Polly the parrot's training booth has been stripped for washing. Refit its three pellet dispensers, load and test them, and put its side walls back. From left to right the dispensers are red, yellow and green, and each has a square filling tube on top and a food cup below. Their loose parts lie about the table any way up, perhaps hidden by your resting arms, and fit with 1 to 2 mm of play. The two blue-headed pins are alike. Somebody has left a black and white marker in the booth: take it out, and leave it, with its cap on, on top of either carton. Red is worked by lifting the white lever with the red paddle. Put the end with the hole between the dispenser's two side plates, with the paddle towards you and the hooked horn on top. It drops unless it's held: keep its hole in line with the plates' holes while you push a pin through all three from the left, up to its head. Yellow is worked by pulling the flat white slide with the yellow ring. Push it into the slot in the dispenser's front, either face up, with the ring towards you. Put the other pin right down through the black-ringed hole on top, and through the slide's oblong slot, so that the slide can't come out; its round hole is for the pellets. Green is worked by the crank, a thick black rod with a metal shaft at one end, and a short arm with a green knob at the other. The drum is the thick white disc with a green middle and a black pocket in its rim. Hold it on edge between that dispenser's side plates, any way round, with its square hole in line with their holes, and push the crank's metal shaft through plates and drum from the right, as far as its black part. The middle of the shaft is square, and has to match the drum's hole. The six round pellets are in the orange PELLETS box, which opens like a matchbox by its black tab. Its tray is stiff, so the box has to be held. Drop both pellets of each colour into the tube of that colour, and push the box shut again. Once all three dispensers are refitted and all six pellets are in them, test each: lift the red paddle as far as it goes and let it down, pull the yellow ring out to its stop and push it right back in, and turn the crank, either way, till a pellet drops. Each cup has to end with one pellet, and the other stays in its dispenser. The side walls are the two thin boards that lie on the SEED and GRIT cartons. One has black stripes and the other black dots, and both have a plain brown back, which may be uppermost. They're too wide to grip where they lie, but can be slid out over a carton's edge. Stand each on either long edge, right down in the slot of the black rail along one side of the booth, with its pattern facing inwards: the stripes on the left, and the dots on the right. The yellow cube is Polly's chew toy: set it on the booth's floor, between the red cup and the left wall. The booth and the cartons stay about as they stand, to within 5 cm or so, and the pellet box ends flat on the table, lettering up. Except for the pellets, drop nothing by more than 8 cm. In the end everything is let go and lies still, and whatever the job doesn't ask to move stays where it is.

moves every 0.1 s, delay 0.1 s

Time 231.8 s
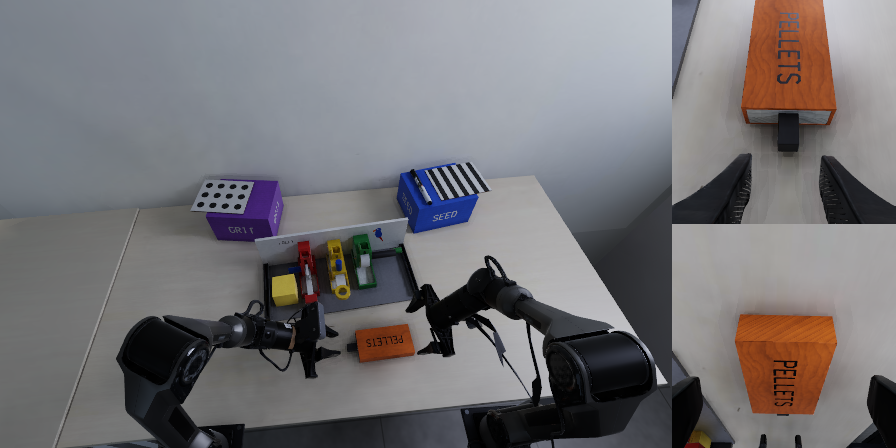C552 R540704321450586497511503401097 L496707316576564509511500401041

R502504499
R501502499
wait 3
R496509499 L508505500
R491517499 L516511500
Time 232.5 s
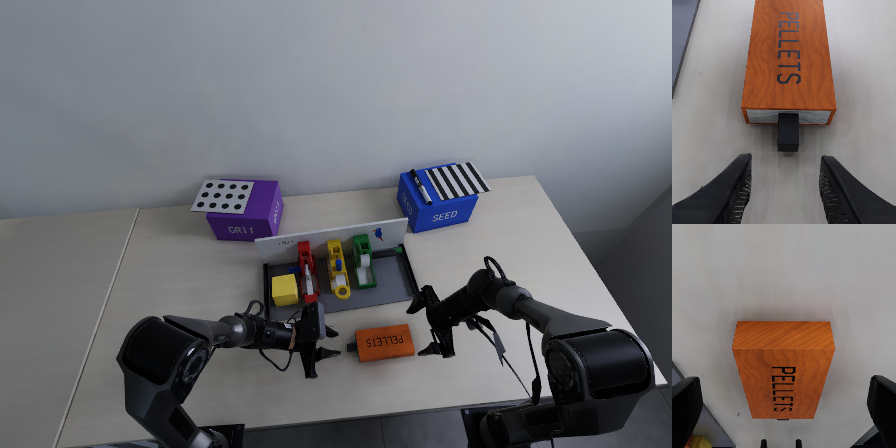C552 R541706321450587497509501400097 L496707316576564509511500401041

R487522499 L521515501
R486521499 L520515505
R488516500 L517512507
R490513500 L514510507
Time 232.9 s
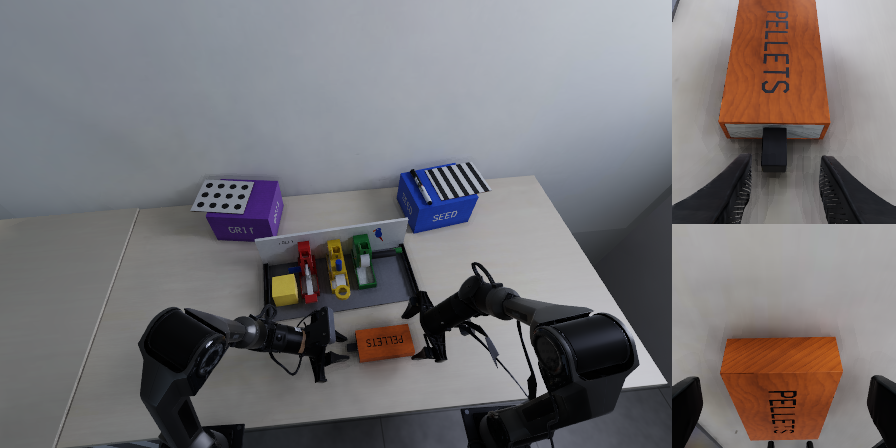C552 R537713321451587497508500400097 L502712315576564507510499401041

R491511500 L512509507
R492509499 L510507507
R493508499 L509507507
R493507499 L508507506
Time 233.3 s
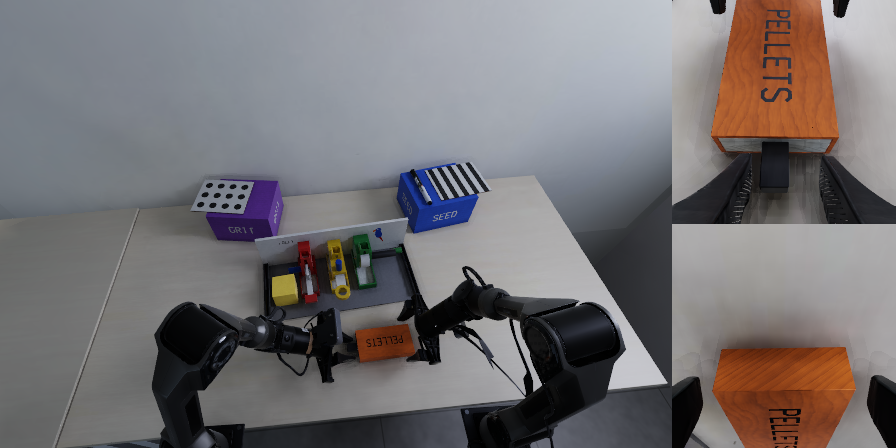C552 R535716321451587497508501400097 L505714316576564507510499401041

R494507499 L508506506
R495506499 L507505506
R495505499 L506504506
R496503498 L505503505
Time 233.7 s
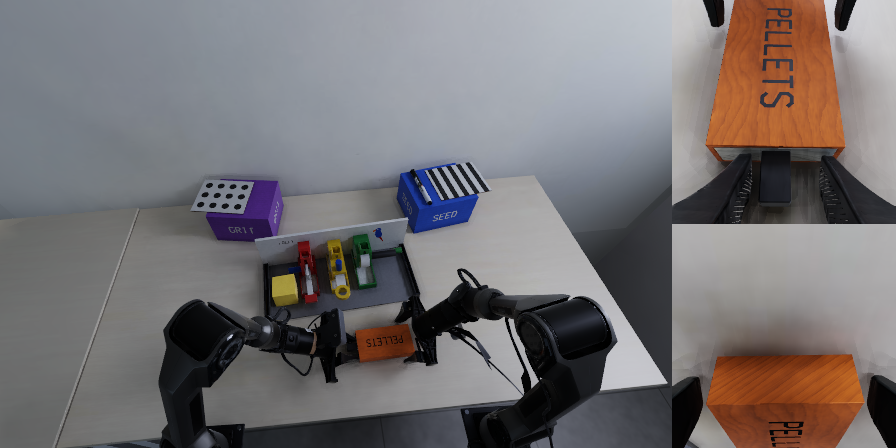C552 R534718321451587497508501400097 L507716316576564507510499401041

R497502498 L503503505
R498501498 L503502505
R498500499 L502501505
R498500499 L502501505
